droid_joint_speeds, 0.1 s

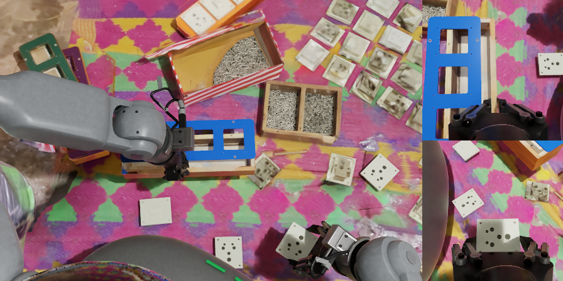R joints -42 48 -20 99 -14 -32 -59, 331 -93 154, 0 40 -91, 100 0 0, 75. L joints 10 -30 68 -103 -58 41 -2, 337 202 145, 14 -20 -97, -81 -58 0, 10. Camera 118 -9 1304, 25 17 -95, 55 -83 0

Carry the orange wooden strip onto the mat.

[0.00, 0.00, 0.00, 0.00, 0.00, 0.00, 0.00, 0.49, -0.33, -0.45, 0.50, 0.21, 0.17, -0.06, 0.17, 1.00]
